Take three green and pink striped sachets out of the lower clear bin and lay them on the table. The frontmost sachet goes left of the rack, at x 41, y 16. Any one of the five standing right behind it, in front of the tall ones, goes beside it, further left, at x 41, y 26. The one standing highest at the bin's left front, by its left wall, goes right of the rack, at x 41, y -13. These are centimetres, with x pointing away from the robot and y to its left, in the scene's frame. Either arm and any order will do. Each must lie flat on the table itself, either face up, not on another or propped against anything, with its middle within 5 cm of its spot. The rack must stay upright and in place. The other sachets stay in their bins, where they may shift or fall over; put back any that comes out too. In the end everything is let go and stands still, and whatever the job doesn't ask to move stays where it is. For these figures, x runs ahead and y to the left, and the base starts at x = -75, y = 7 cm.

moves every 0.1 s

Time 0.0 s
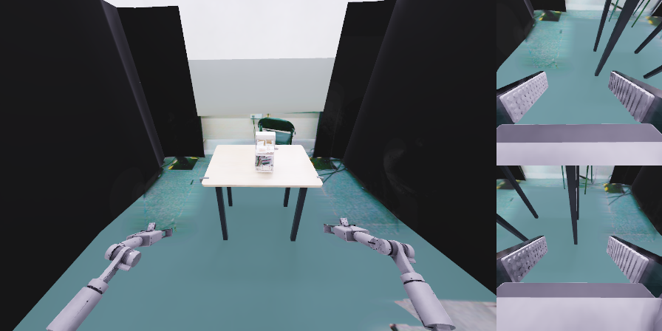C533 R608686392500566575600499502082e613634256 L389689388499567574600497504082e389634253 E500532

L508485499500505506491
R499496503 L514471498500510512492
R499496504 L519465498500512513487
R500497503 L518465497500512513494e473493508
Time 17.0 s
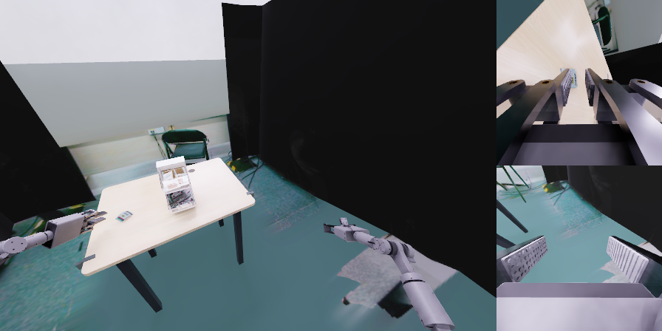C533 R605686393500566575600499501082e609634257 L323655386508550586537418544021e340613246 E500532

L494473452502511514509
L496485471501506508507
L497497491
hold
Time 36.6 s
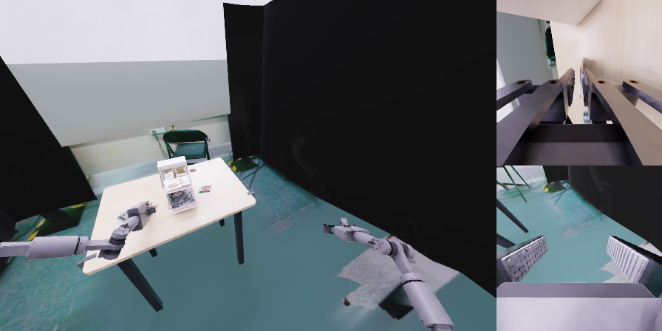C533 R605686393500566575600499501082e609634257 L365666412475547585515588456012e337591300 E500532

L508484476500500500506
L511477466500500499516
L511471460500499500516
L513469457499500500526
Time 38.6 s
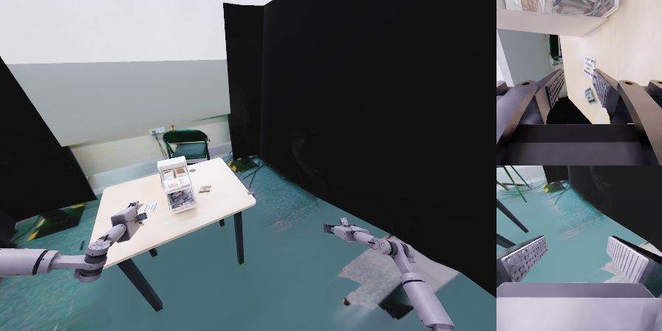C533 R605686393500566575600499501082e609634257 L373649389475547585515588456042e329586292 E500532

done
